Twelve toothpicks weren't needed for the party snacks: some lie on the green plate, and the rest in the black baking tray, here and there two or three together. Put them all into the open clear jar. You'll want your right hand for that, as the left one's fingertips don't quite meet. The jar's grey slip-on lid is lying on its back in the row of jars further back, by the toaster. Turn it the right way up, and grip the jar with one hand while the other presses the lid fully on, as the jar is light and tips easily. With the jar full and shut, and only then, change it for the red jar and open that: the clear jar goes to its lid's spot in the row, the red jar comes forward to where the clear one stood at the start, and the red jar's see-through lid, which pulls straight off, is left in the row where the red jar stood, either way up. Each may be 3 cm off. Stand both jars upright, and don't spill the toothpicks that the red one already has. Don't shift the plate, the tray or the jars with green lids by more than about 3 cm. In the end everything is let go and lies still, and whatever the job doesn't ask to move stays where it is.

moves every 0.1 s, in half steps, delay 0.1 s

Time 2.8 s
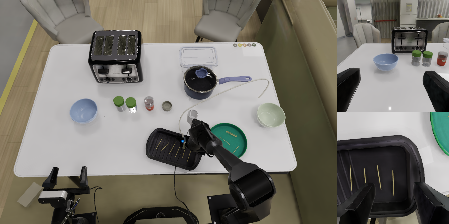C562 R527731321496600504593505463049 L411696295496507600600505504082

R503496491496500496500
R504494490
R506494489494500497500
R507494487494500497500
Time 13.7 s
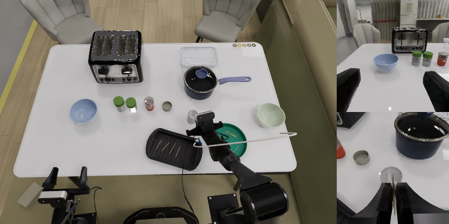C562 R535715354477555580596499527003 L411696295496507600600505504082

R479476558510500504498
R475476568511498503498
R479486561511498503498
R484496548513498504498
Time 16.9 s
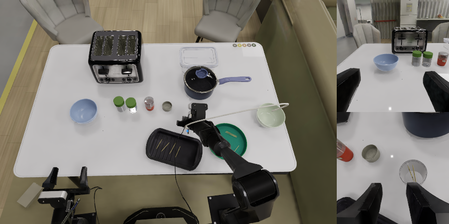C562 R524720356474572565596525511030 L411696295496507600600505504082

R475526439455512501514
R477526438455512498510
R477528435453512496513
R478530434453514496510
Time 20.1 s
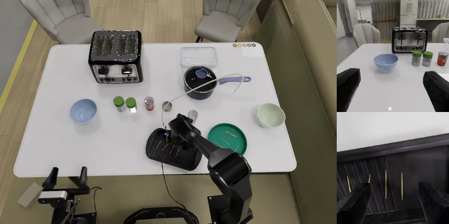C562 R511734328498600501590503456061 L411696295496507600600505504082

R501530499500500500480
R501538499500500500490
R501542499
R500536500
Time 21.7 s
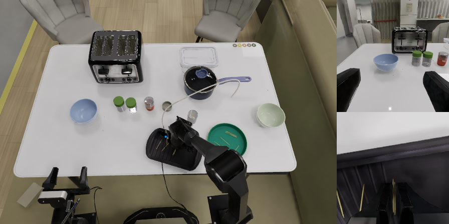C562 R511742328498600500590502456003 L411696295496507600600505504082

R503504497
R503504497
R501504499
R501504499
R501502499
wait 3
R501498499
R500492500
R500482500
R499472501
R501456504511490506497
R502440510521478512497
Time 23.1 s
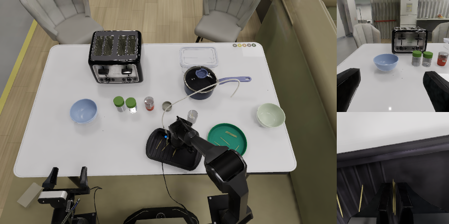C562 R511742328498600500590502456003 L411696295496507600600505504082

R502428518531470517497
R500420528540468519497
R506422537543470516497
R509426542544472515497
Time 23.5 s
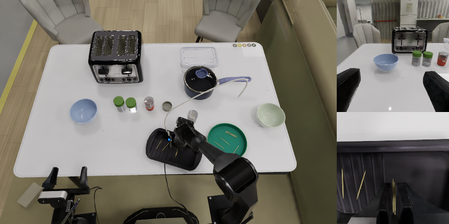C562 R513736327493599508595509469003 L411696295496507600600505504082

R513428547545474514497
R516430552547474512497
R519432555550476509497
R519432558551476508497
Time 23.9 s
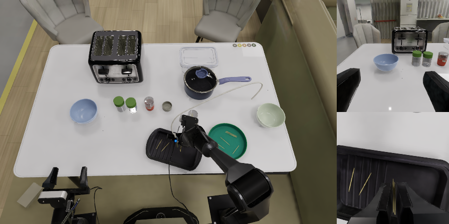C562 R517728331483595526597520487003 L411696295496507600600505504082

R521434562554478505497
R522434566555480504497
R523436568557482502497
R523436570558482501497
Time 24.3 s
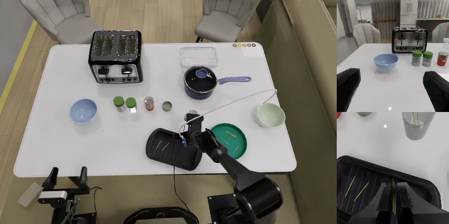C562 R521725335479589540597522501003 L411696295496507600600505504082

R525436572559482496497
R525436572561484495497
R512440559549488498497
R509438556547490498497
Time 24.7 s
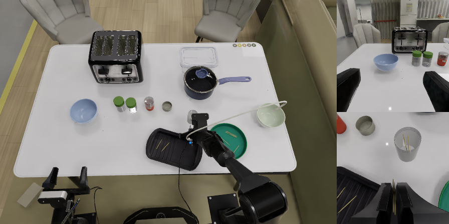C562 R528723343478579557597516515003 L411696295496507600600505504082

R508438555545490499497
R508438555545492499497
R502440549541494501497
R501440548538496501497
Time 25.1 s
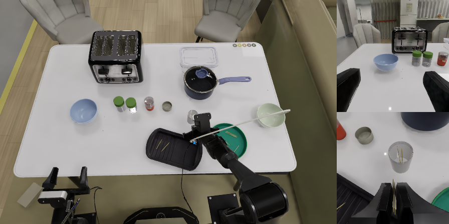C562 R531722346478573564597510522003 L411696295496507600600505504082

R503442548538498501497
R506442548537498500497
R508444549538498498497
R509446548538498498497
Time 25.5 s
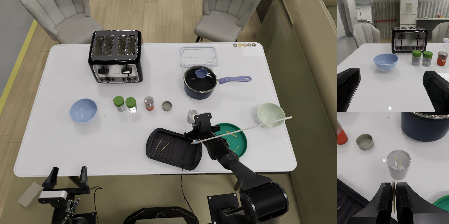C562 R532720349477567571596505527003 L411696295496507600600505504082

R505448544534500500497
R500448540528500503497
R498450537526502505497
R498450534524502507497
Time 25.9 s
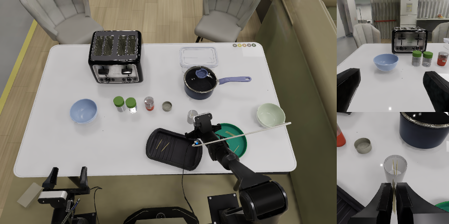C562 R534720351477563574596500529003 L411696295496507600600505504082

R498450534521502507497
R498450534521502507497
R496454530520502505498
R496462524517500505497
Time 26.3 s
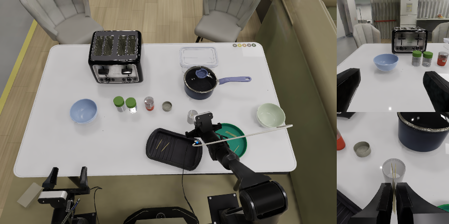C562 R534718352477560577596500529003 L411696295496507600600505504082

R497474517510500504498
R497484509
R497492503
hold
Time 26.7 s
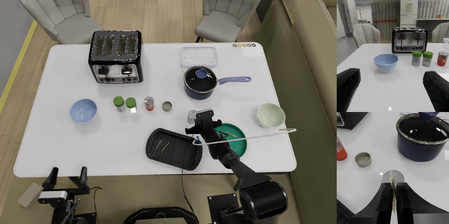C562 R533714355476555580596500529003 L411696295496507600600505504082

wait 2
R497492517504500501498
R496486535507502501498
R492484557511502503498
R491486569511502503497
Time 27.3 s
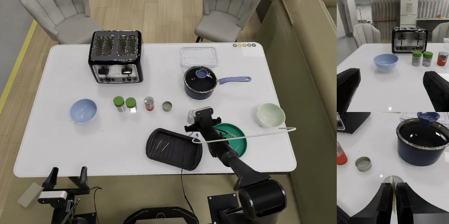C562 R533713357476554581596500529003 L411696295496507600600505504082

R492496559511502503498
R495504545513502504497
R497518525509502503498
R502526513507502501497
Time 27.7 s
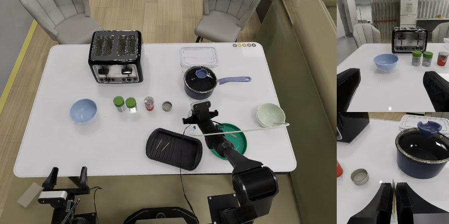C562 R531712367476549584596500528003 L411696295496507600600505504082

R503534503
R504540496
R506542489
R505540486
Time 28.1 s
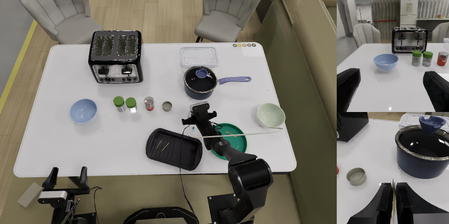C562 R531719369475546585596500528003 L411696295496507600600505504082

R504524490
R504510493
R503502494
R503502494
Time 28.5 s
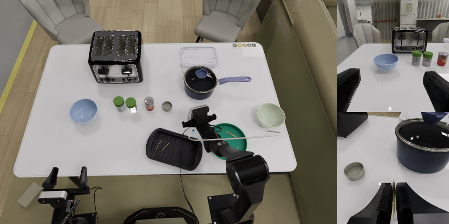C562 R531722368475546585596500528003 L411696295496507600600505504082

R503502494500500500514
R503502494500500500511
R503502494500500500506
R503500497
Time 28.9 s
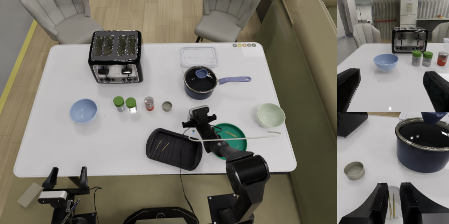C562 R531723368476546585596500528014 L411696295496507600600505504082

hold
hold
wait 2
R497484497486506509500
R494470494473510516500
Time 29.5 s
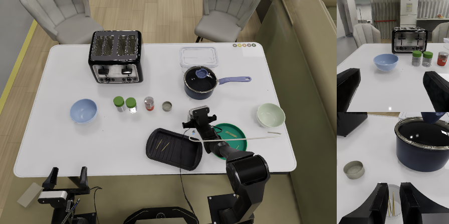C562 R531723368476546585596500528013 L411696295496507600600505504082

R486468489463514520500
R479472485461514523500
R466490472459512522508
R456504462458510520508
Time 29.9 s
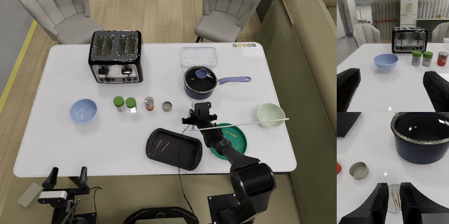C562 R530719365477559577597514518015 L411696295496507600600505504082

R447510457458508517514
R444512454458510517510
R444512451459512513514
R446512450459510508510
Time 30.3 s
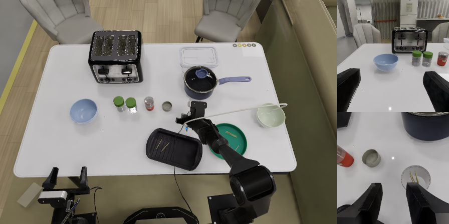C562 R523720359474571566596527509030 L411696295496507600600505504082

R449514450459510505514
R450516448458510503510
R451522447456512502514
R451528444453512499510
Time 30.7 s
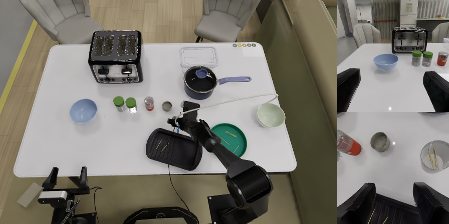C562 R514720352474580553594533497048 L411696295496507600600505504082

R451532441453514496514
R454532438453514493510
R461532442455518492507
R471532447455520489500
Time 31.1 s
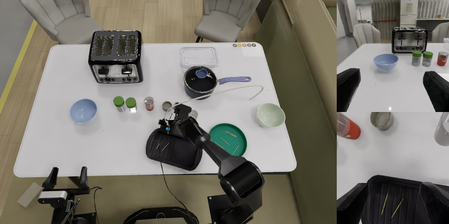C562 R504723345476590536593532481068 L411696295496507600600505504082

R478536451455524486500
R482538452455524484500
R494530458464516485500
R501528459469516483500
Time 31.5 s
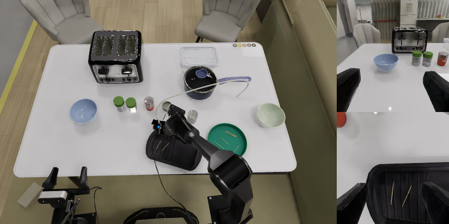C562 R498727341482596522590525464069 L411696295496507600600505504082

R502528460472516483500
R502528460470516482500
R507522462474510483500
R509518465476508482500
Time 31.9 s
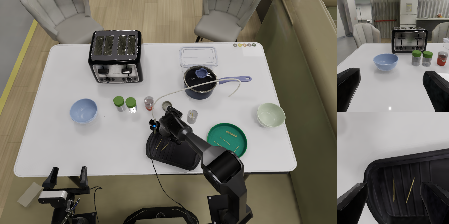C562 R496730339487598515587519454069 L411696295496507600600505504082

R512518465476510482500
R511518463474512480500
R512520462474512480500
R515516462476510482500
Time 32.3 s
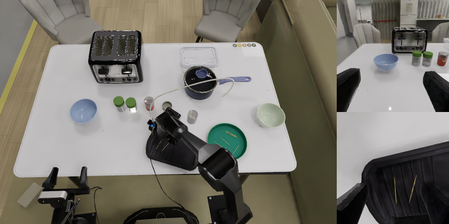C562 R494733338491599510584513447069 L411696295496507600600505504082

R518510464479504485500
R519504466483500486500
R519500466484500487500
R519500466484500487500
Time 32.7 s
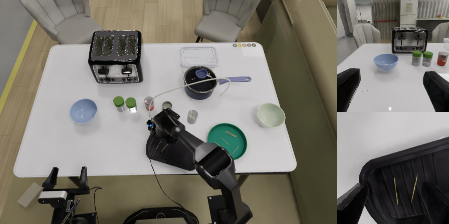C562 R493735338493599507582510444069 L411696295496507600600505504082

R521500467484500487500
R518500470486498489500
R515502476490498490500
R513502481493498493500
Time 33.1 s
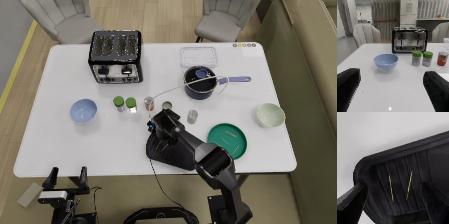C562 R494734336495600504582506444069 L411696295496507600600505504082

R508502489494500494500
R507502493
R506500497
hold
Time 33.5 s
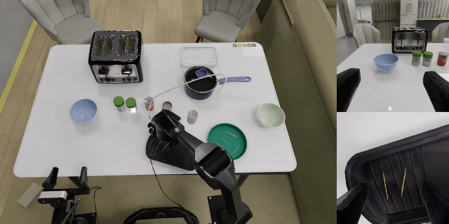C562 R496734333498600500583502444069 L411696295496507600600505504082

hold
hold
R501502501500500500481
R501504501500500500481
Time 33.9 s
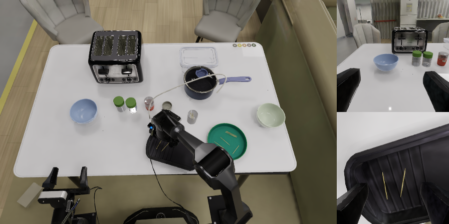C562 R496734333498600500583502444065 L411696295496507600600505504082

R501512499500500500491
R500520500
R500526500
R501532499
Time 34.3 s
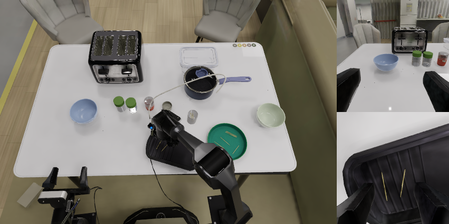C562 R496735333498600500583501444051 L411696295496507600600505504082

R500530500
R499524501
R500520500
R500520500
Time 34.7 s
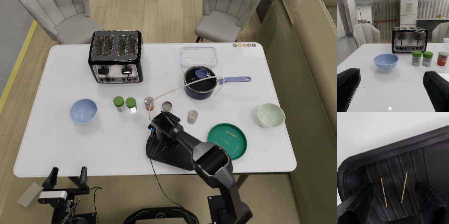C562 R496739333499600500583501444051 L411696295496507600600505504082

R501522499
R501522499
R501518499
R501516499
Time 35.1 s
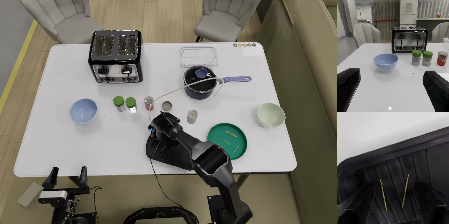C562 R496741333499600500583501444051 L411696295496507600600505504082

R501512499
R503510497
R503508497
R503508497
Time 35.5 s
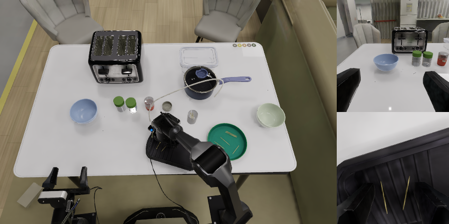C562 R496742333498600500583501444051 L411696295496507600600505504082

R503508497500500500460
R503508497500500500460
R504508496500500500464
R504506496500500500483
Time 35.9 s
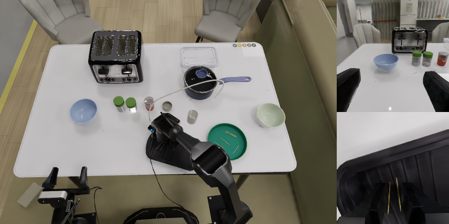C562 R495742334498600501583502444017 L411696295496507600600505504082

R503506497
R503504497
R503504497
R503504497
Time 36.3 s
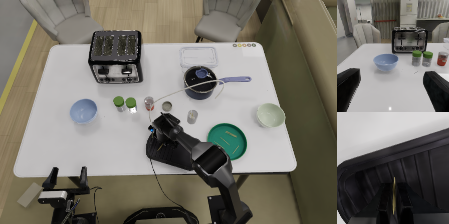C562 R495742334497600501583503444003 L411696295496507600600505504082

R503504497
R501504499
R501504499
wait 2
R499498499
R500492500
R500482500
R499472501
R501456504507488504497
